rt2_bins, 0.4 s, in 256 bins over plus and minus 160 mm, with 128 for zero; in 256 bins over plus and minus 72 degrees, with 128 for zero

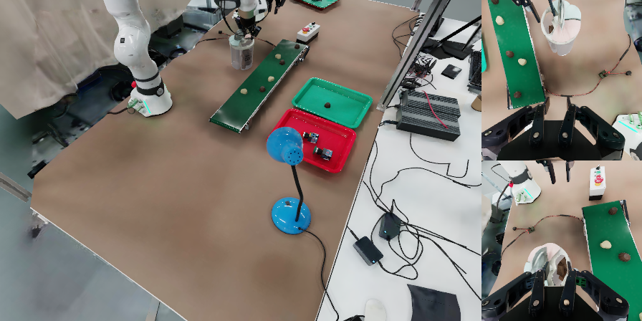R 244 -11 183, -18 43 -89, 98 -3 -21, 43. L 266 229 216, -5 -17 -98, -96 27 0, 42. Camera 851 -1154 861, -30 50 -81, 87 49 -2

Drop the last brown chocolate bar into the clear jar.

0 100 129 158 112 111 112 133 128 128 128 128 128 128 134
